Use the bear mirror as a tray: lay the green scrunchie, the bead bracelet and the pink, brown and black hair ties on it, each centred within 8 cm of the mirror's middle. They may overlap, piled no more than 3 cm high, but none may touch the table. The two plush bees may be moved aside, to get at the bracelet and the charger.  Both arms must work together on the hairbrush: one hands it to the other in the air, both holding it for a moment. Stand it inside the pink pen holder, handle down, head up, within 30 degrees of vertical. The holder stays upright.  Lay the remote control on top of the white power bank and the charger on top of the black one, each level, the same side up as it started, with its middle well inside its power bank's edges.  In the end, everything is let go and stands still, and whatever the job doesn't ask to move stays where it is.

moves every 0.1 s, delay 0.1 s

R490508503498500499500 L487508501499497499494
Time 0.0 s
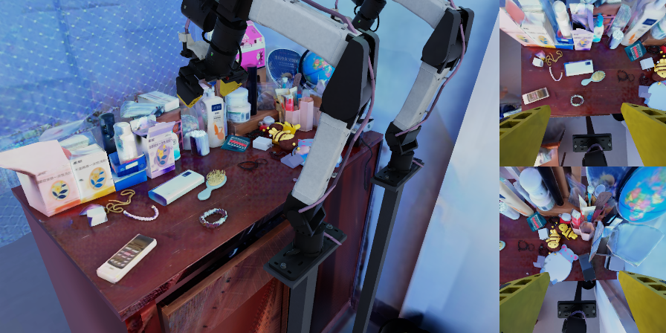C529 R576569543466588533570500572094 L478570444467588535570498571094

R480517506496500498500 L475516502499494499494
R479518507496500498500 L473517503499494499500
R475522507496501498500 L467521502499492500490
R473522506496502499500 L464521501499490501490
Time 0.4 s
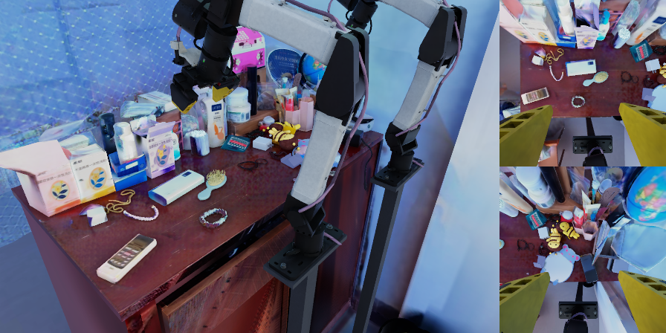C529 R571573545468590529569501573094 L473575445468589532568498574087

R469525505496502498500 L459524500500489501495
R475521506497502499500 L465520500500491501500
R475522504497502498500 L465521498500491501491
R474522502497502498500 L465522497500490502491
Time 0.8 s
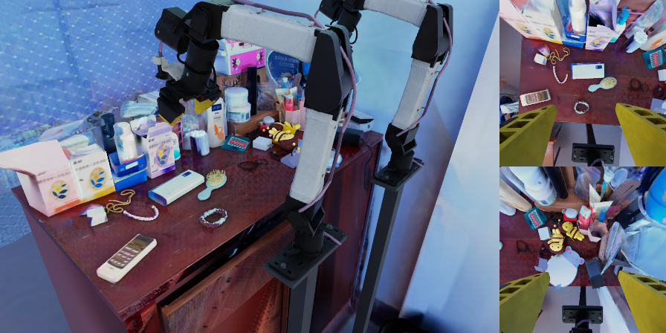C529 R563581546471592525569502573094 L463582445467590528561498579078

R470526500497502498500 L461527495499489501494
R476523500497502498500 L468524496499491501500
R478524499498503498500 L468525495499490501490
R476524497498503498500 L469526493500490501491
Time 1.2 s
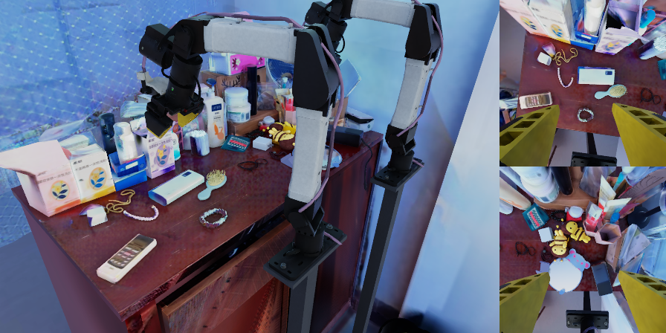C529 R555589545473594521569503573094 L454590444466591524555499584068

R472529494498502497500 L465530490500489501495
R477525496498502497500 L470526491499490501500
R479526495498502497500 L471527490499490501490
R479526494499503497500 L472528490499490502490
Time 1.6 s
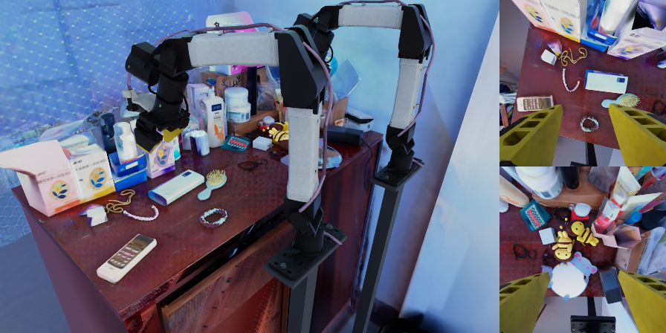C529 R548597543477595519569503573094 L446599442466592519547499588059

R476531490498502496500 L469533486499489501495
R481526491498502496500 L475529488499491500500
R483527491499502496500 L475529487499491501491
R483527489499503497500 L476530486499490501491
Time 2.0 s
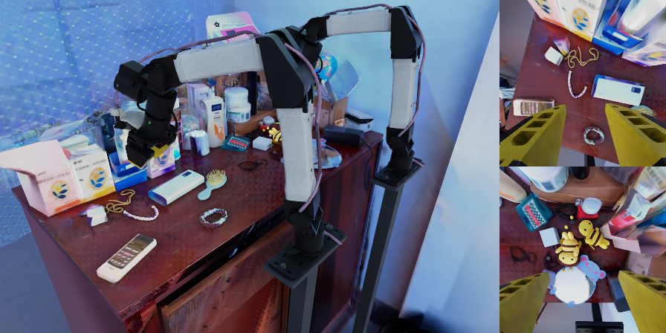C529 R541605540480597517569502572094 L440608439465593515540500592050

R481530486499502496500 L475535483499489501495
R485526489499502496500 L479530485499490500500
R488523491500502496500 L482527486499491501493
R491519493500502497500 L484522487499492502493
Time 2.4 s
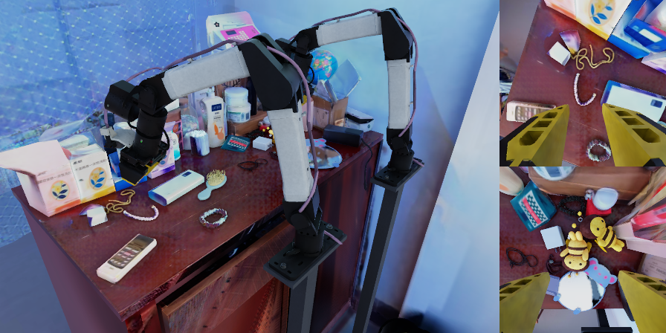C529 R536613536484597515569500572094 L434618435465593511532500595042

R492519492500502497500 L485521487499493502500
R494518492500502497500 L487521487499493500500
R496515493500502497500 L490517489499494500500
R497512495500501497500 L492515491499495500500
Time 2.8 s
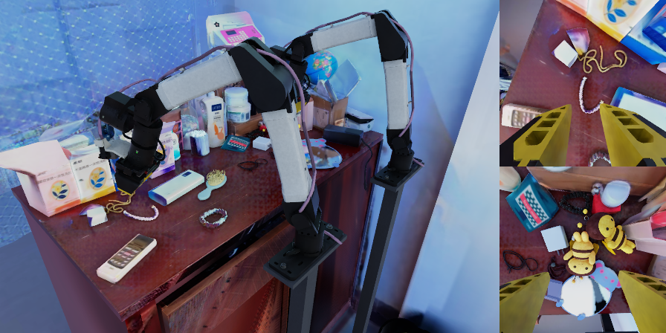C529 R533618533485598516570499572094 L431623432464593509527501596037

R498511496 L494513491499496500500
R499512495500501497500 L494513491499496500500
R499512495500501497500 L495514490498496500500
R500510495500501497500 L496512492498496499500
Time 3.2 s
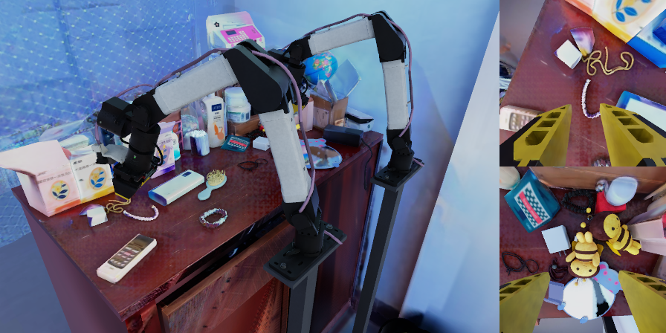C529 R531620532485598516570499571094 L429625431464593508525501597037

R500508495499500498500 L498510496500497499500
R500507494497500498500 L499508499502498499500
R501506495497500498500 L498506499
R501506495497500498500 L499506499
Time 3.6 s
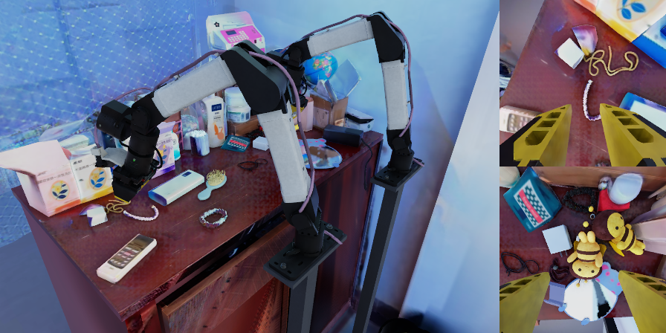C529 R531621532486598516570499571094 L429627431464593507524502597037

R501505495 L499505498
R501505496 L500506498
R501505496 L500506498
R501504496 L500506498
R501504496 L500506498
R501504496 L500506498
R501504496 L500505498
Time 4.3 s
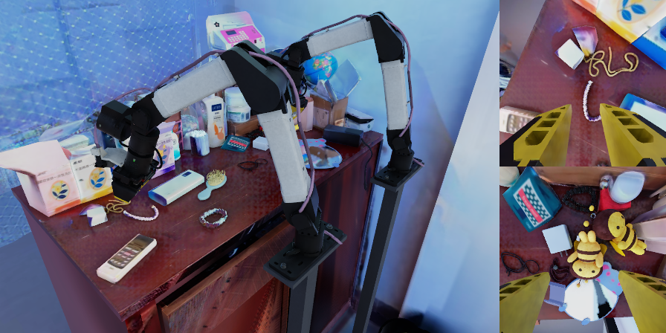C529 R531621531486598515570499571094 L429627431463593507523501597037

R501504496 L500504498
R501504496 L500502499
R501502497
R502500498
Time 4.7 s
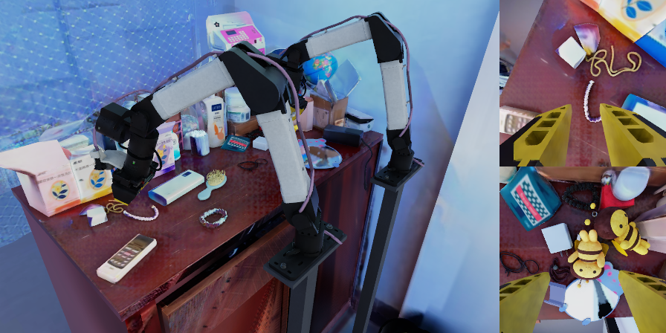C529 R531622531487598514570499571094 L429628430464593507522501597037

R502499499
R502499499
R502499499
R502499499
R502499499
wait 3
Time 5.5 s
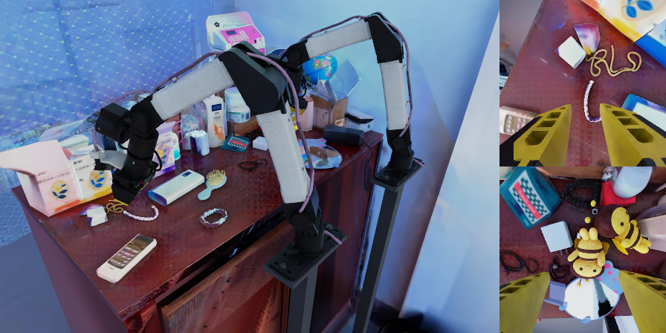C529 R531623530488598514570499571094 L429628430464593508522501597037

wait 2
R499499500
R502510499500502501500 L503512500500502500500
R505522498500503501500 L507524499500504500500
R509533496500505501500 L509531498500505500500
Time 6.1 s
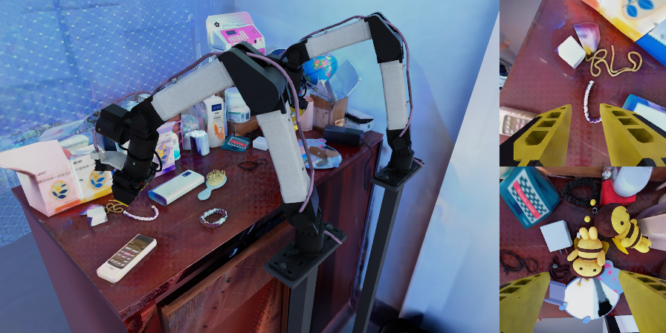C529 R532624530488598513571499571094 L429630430464593508523500597037

R510536496501506501500 L507528499500505500500
R505528498502505503500 L501518501501505503500
R501521500503503505500 L498512503501504504500
R499515502503502505500 L499509503502504503500
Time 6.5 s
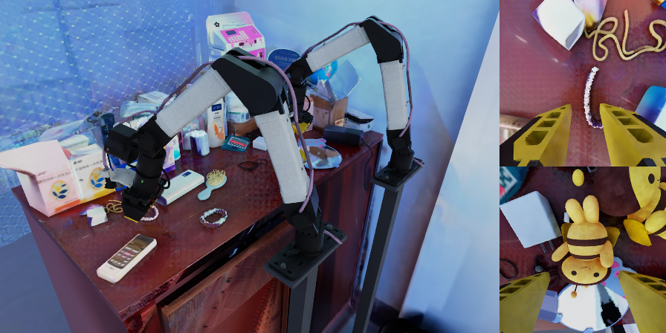C529 R537635527492599511574498568094 L433640429467594509525500597037

R499512503503501505500 L499509503502503503500
R498505503503501504500 L501510503502503502500
R498502504503501503500 L502511503501502501500
R498499504502501503500 L501508500499502501500
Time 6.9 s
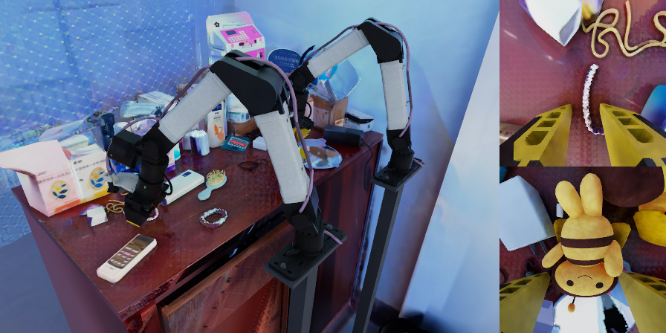C529 R537639527490599512574499567094 L434643429465593511526499596037

R499499503502500502500 L503508498498501500500
R500499502 L505508497497501499500
R501499502 L506509497497501498500
R501499502 L506508497497501498500
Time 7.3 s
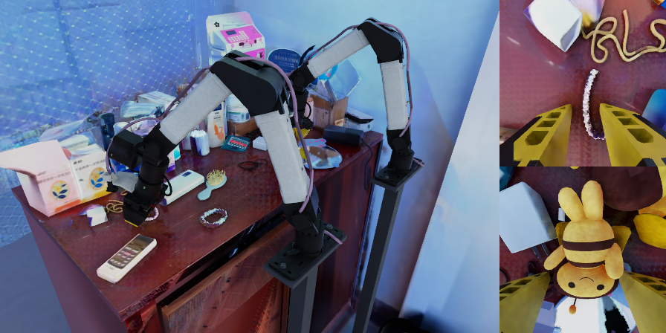C529 R537639527489599513575500567094 L432643430463592512527499596037

R501499502 L507508498498501497500
R501499502502500501492 L507509498498501497492
R501499502502500501492 L507508498498501497492
R501499502502500501483 L507508498498502497483
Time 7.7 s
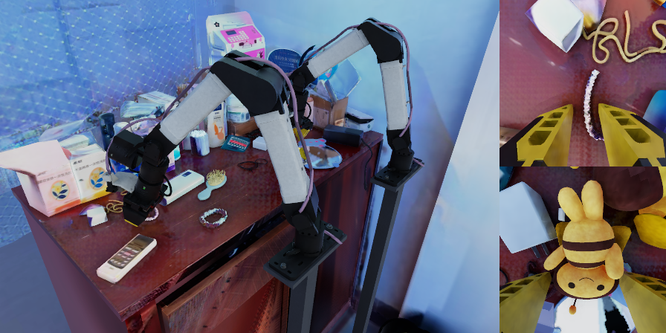C529 R536639527489599513575500567089 L432643429462592511526499597032

R501499502502500501483 L508508499498502497483
R501499502502500501483 L508508500498502497485
R501499502502500501483 L509508500498502496489
R501498502502500501483 L509508500498502496491
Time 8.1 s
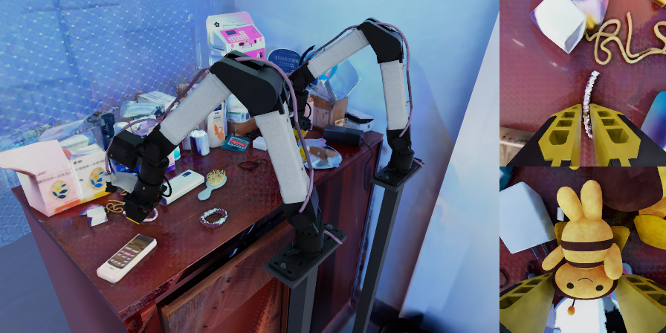C529 R536640527489599513575500567072 L432643429461592511526500597009

R501498502502500501483 L509508500498502496495
R501498502502500501492 L509508500498502496495
R501498502502500501492 L509508500498502496495
R497488504502500501492 L503494501498502497495
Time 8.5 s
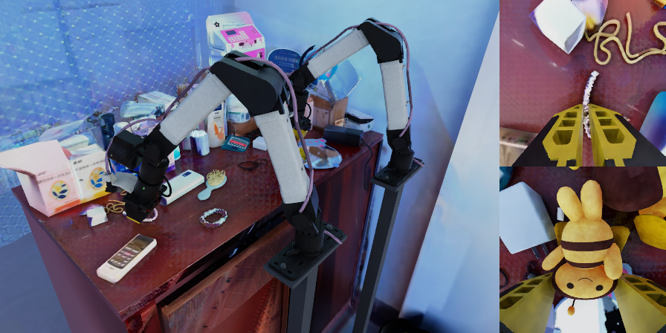C529 R536640527489599513575500567071 L432643429461592511526500597006

R493477505 L497480503499502498495
R489465507 L492463504
R486455508502500502490 L485448506500502501495
R491459506 L487447505
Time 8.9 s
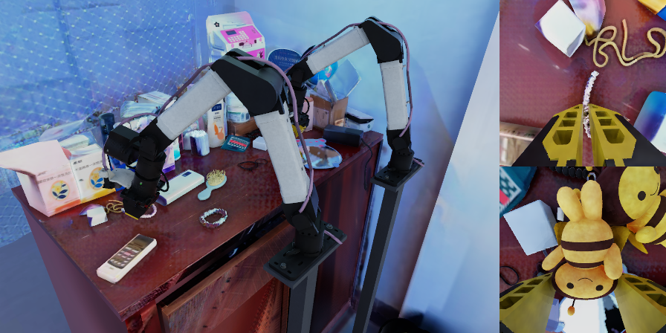C529 R534634529487598514575500567071 L430638429463592510526500597006

R498467503501500500490 L494453504500501502495
R504480500 L503471501499501500495
R507488499 L506482501499501499495
R506492500500500498490 L504487501
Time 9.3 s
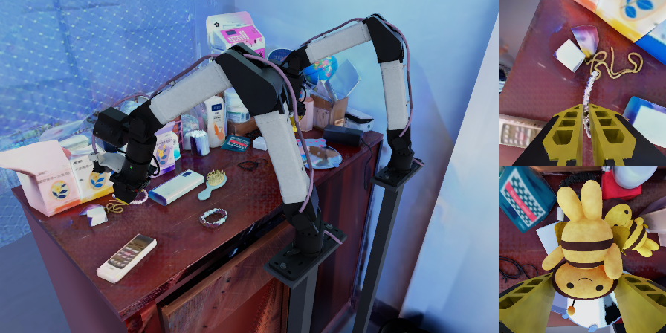C529 R531627530487598514575501567071 L427630430464593510526500596006

R504493501 L502488501500501501495
R503494501 L501490502500501501495
R502494501 L501491502
R501494502 L501491502
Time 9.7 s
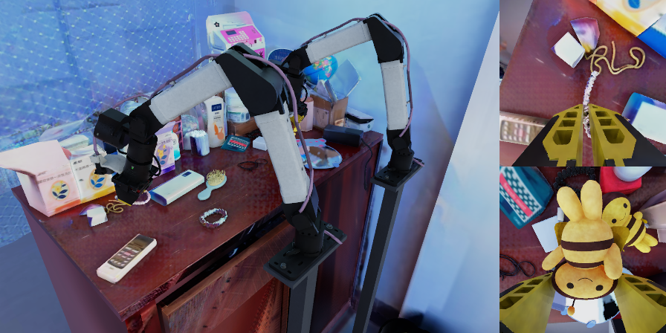C529 R533627529488598513575500567071 L429631430466593510526500596006

R501494502 L500491502
R501493502 L500491502
R501493502 L500491502
R501494502 L500491502
R501494502 L500491502
R501494502 L500491502
R501494502 L499491501
R501494502 L499491501
R501494502 L498490501
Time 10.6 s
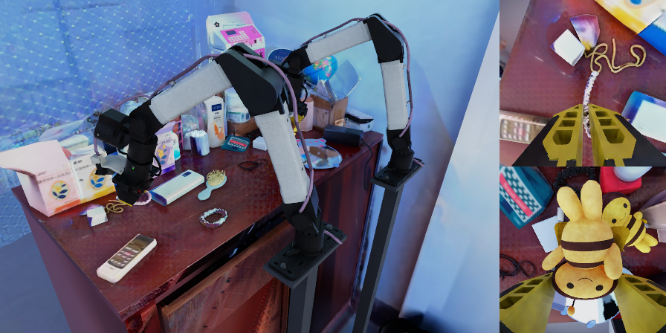C529 R532627529488598513575500567071 L429631430467594509526500596006

R501494502 L497490501
R501496501 L497491501
R500498501 L497491501
L497491501
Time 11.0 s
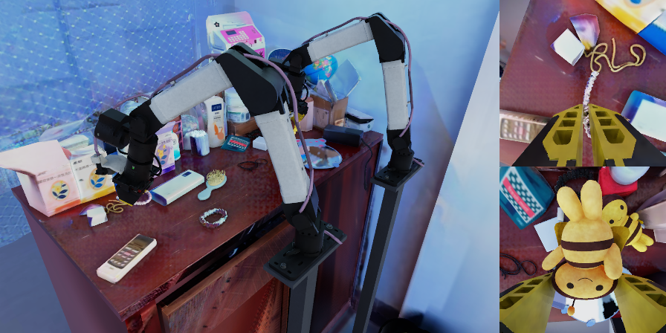C529 R533625529488598514575500567071 L429631430467594509527500596006

L497491501
L497491501
R496494490500495500490 L497491501
R492488478500490500490 L497492501
R486488466500484500490 L497494501
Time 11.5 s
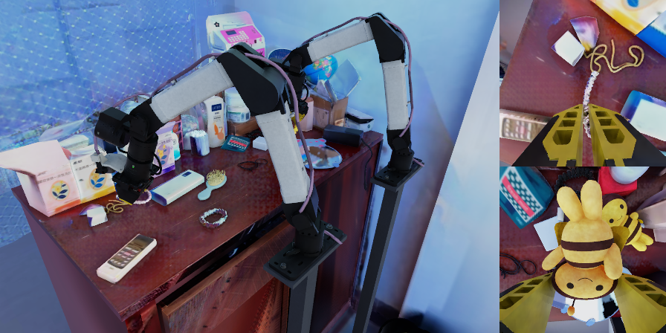C529 R533625528488598514574500568071 L429630430466593510527500596006

R481489459500481501490 L498497501
R483494464500483500490 L498499500
R484498464500483500490
R484502463499483500490
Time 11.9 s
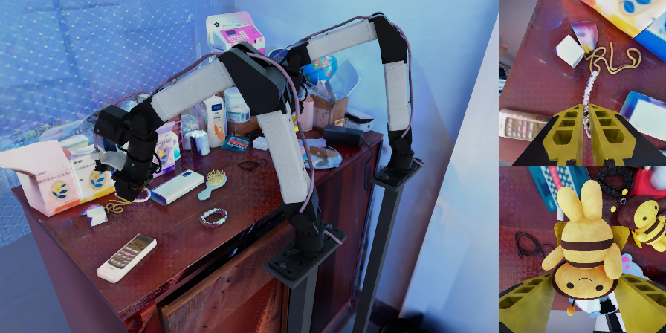C529 R527622516485598512561499579071 L429629430465593510527500596006

R484504464499483499490
R484506461499483499490
R484508459499482499490
R487512460498483498490
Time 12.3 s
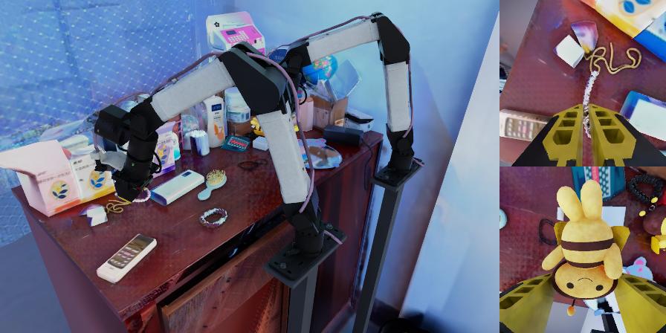C529 R523620505482598511546499589071 L429629430465593510527500596006

R488514458498482498490
R487513457498482498490
R487511459499483499490
R488512456499482499490
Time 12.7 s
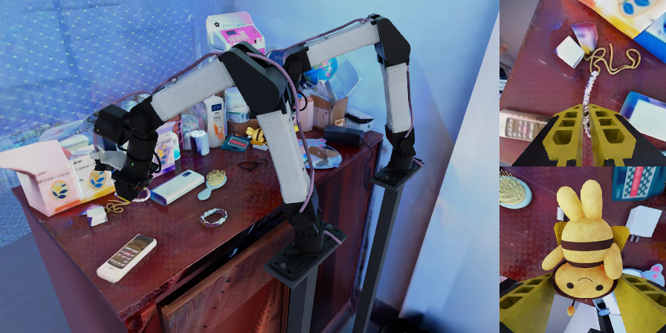C529 R520621492482598507529498596071 L429628430465593510527500596006

R490514455498482499490
R491515460498483499490
R493524467498482499490
R495530475498482499490
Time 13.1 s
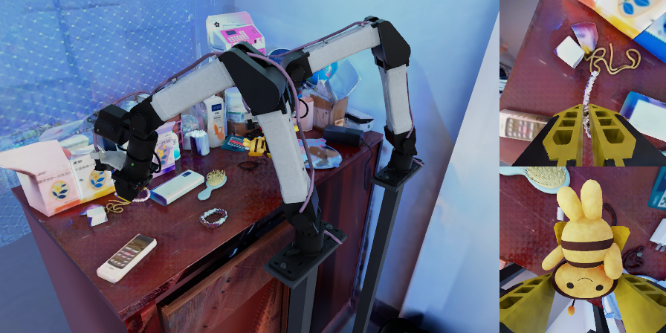C529 R519623480481598504512498599071 L429628430465593510527500596006

R496530483498485499490
R500534488498488498490
R501534491498490498490
R502533492498491498490
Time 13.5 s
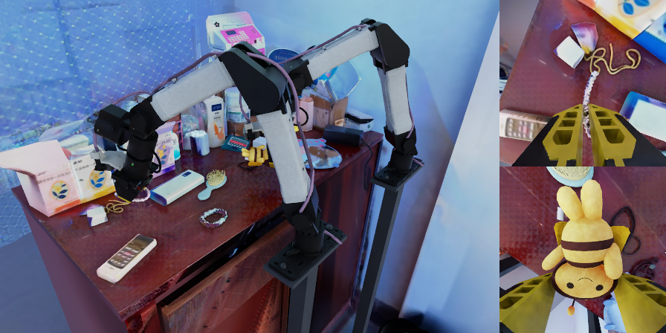C529 R518628476480598501499498600071 L429628430465593510527500596006

R501529492498492498490
R501526492497493498490
R501524492496495498490
R502525492496496498490
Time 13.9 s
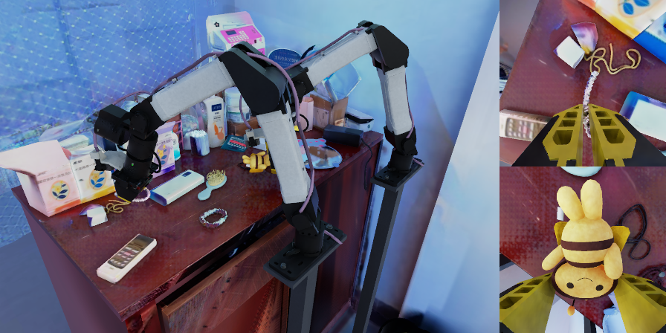C529 R519632475480598500494499600071 L429628430465593510527500596006

R503524492496496498490
R502522496498497498490
R501519499500498498490
R500516499
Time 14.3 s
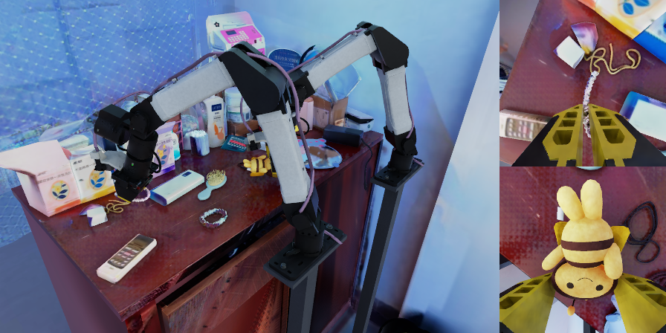C529 R519634475480598498492500600071 L429628430465593510527500596006

R501516499
R502517499500499497490
R502517499500499497490
R502517499500499497490
R502516499500499497490
R502516499500499497490
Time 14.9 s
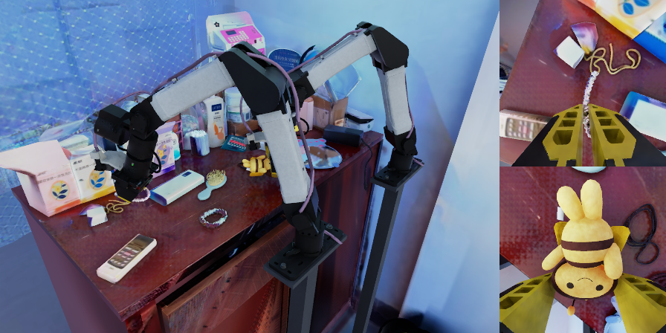C529 R519635475479598498491500600071 L429628430465593510527500596006

R503514499500499497490
R502511499
R502510498
R502510499
R502510499
R502510499
R502510499
R502510499
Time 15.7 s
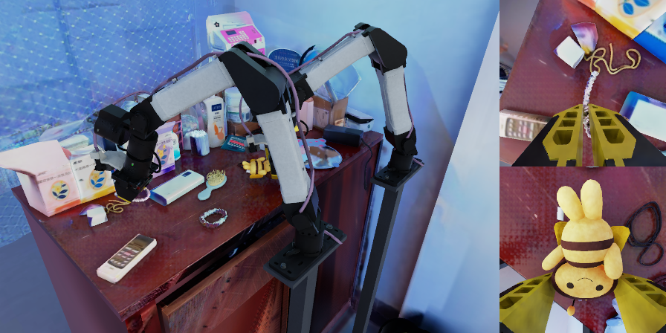C529 R519636475480598498491500600071 L429628430465593510527500596006

R503509499
R502506499
R501502499
hold
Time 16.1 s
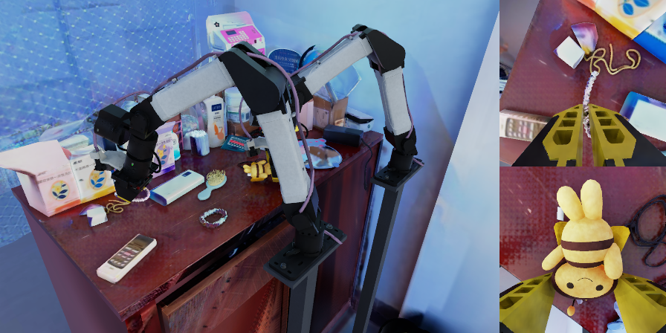C529 R519638475482598499491500600071 L429628430464593510527500596006

hold
hold
R500500499500500500524 L509490508500505499495
R500500499500500500524 L518480515499509499495
R500500499500500500516 L519479514500509499495
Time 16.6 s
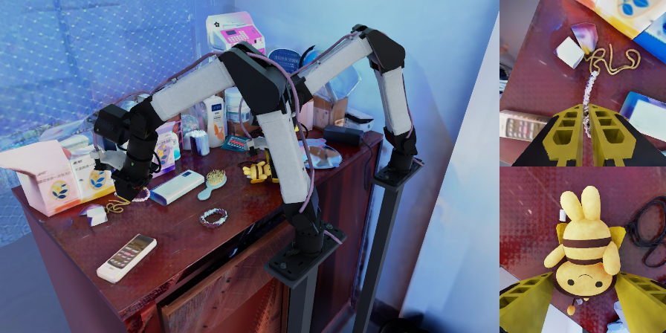C529 R519638475481598499491500600085 L429628430465593510528500596006

R498491499 L526478522500511500495
R496482498 L530480525500511500495
R494473498 L536484530500512499495
R493474498 L533492523499510497495
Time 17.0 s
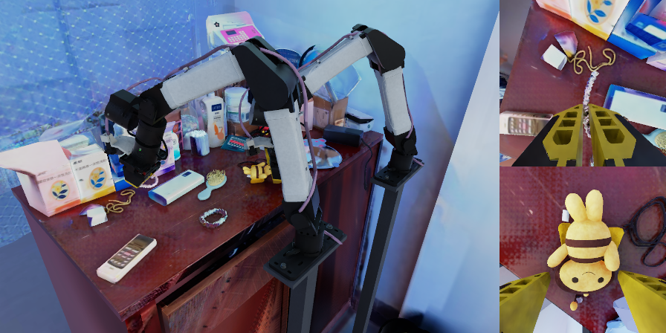C529 R519637475482598499491500600093 L434621438463592514539501592006

R495470502501499499500 L536497520499509496495
R499466507502497498500 L538499520499509496495
R497459511502496498500 L544499523499511496495
R499467510502497498500 L537497519499509497495
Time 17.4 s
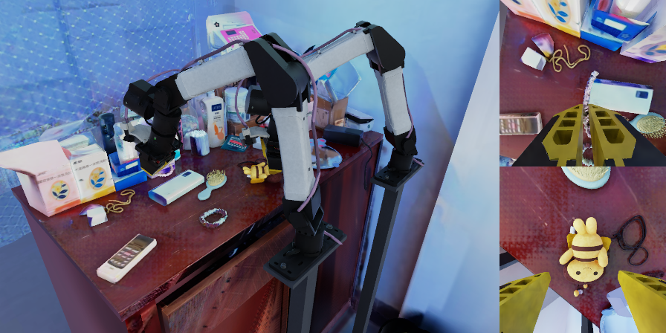C529 R515628474480598498489499599093 L442619447466592518549501587006

R501478522504494497500 L537497517499509497495
R503489533505491495500 L539498516499509497495
R501493542507488495500 L545499518498510497495
R499494535506490497500 L539499514498508497495
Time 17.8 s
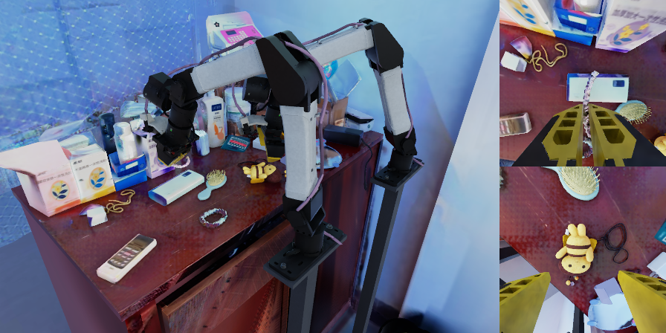C529 R514622480482598500483497598093 L452617455468592522559501581006

R499495533506488497500 L539499511498508497495
R500495533506486497500 L540500509498508497495
R498495539507485496500 L546501510498510497495
R499496533506488497500 L539500507498508497495
